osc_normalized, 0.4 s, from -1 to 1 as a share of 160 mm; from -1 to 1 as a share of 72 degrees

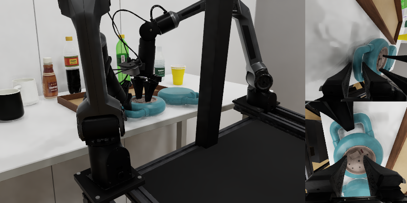R 239 10 59, -1 10 -99, 100 5 0, 41. L 216 100 24, 29 -56 -78, 26 -73 63, 28. Camera -533 597 315, 75 -61 -27, -63 -77 0

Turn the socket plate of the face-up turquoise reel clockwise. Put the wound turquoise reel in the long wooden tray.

[0.012, 0.008, -0.085, 0.012, 0.005, 0.290, 0.16, 0.000, 0.000, 0.000, 0.001, -0.001, -0.001, 1.00]
